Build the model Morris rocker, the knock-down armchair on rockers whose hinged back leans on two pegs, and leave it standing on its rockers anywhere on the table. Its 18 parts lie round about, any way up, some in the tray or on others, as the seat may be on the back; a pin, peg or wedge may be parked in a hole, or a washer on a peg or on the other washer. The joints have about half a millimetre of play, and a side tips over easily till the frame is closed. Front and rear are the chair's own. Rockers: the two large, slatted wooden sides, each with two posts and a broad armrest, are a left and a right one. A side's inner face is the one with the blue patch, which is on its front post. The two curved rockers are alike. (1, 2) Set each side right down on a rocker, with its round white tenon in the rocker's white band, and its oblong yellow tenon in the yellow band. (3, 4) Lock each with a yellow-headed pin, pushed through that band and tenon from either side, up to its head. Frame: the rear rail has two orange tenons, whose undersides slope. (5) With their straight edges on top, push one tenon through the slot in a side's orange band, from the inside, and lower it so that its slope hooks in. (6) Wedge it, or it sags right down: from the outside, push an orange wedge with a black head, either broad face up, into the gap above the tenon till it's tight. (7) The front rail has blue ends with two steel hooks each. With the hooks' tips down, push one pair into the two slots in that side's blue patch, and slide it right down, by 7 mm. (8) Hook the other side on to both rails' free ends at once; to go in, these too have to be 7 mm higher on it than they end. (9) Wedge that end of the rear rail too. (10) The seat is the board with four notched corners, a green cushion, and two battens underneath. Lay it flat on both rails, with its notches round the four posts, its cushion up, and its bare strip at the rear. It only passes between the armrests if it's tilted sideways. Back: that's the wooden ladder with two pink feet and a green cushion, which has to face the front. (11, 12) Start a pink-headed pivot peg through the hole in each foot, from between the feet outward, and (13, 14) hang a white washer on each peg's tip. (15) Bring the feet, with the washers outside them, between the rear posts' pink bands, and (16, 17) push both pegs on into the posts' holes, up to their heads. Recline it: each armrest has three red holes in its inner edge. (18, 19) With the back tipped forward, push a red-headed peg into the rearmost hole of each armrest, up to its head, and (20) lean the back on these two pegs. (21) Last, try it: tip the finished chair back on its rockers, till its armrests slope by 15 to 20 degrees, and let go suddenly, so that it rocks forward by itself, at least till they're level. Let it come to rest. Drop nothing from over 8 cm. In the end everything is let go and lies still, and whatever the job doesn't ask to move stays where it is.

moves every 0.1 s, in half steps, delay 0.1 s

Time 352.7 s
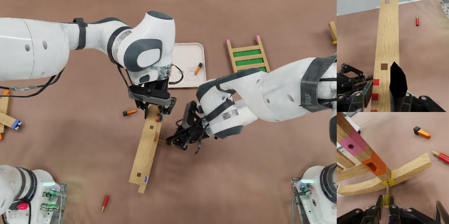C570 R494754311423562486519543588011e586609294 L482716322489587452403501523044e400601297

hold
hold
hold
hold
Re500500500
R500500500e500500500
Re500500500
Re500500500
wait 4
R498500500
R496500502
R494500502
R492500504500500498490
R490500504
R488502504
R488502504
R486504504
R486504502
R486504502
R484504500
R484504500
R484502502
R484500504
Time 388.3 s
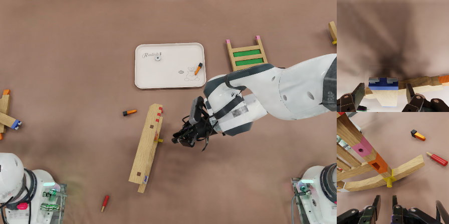C570 R500748312424563486519543588021e592604292 L313756343564571470542500591068e346623330

hold
hold
hold
hold
hold
L498498502500500500460
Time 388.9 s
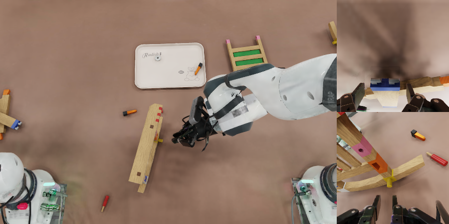C570 R500748312424563486519543588021e592604292 L312756343564571470542500591068e346623330

L498498502500500500460
L498498502500500500460
L498498502500500500460
L498498502500500500460
L498498502500500500462
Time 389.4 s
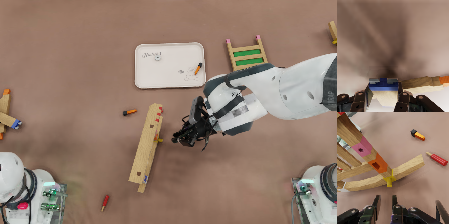C570 R500748312424563486519543588021e592604292 L312756343564571471542500591038e346623330

L498498502500500500462
L498498502500500500462
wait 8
L502492498
L502486498
L502468498
L502450498
L518434506
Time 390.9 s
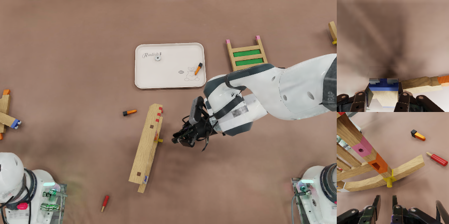C570 R500748312424563486519543588021e592604292 L312755344565571471542499591038e346622329

L534426512
L560438520
L580454525494506502490
L588470519494508504490
L596484519494508502490
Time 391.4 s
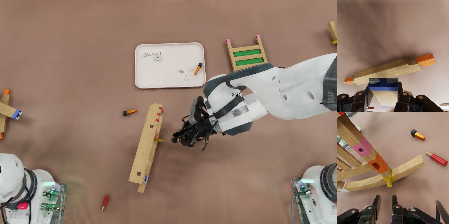C570 R500748312424563486519543588021e592604292 L320746351565571472541498591038e350617326

L596492521496506502490
L596496527
L572498520
L574498524500500504490
L578498527
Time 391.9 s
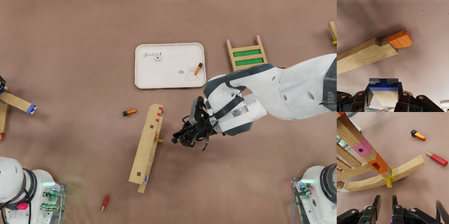C570 R500748312424563486519543588021e592604292 L334746357564569468545500589038e357615326

L588498535502500504490
L574498524
L576498526
L578498527502500504490
L588498533
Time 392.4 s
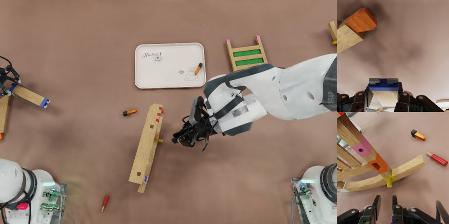C570 R500748312424563486519543588021e592604292 L347746364564570467546499589038e362614326

L570498522
L574498524500500504490
L576498526
L586498535502500504490e522486488
L568498526
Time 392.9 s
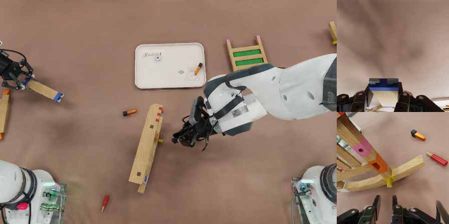C570 R500748312424563486519543588021e592604292 L360746371563570466547500588038e366613326

L572496530
L572496534502500504490
L582496541
L566498532
L568506534500502504490
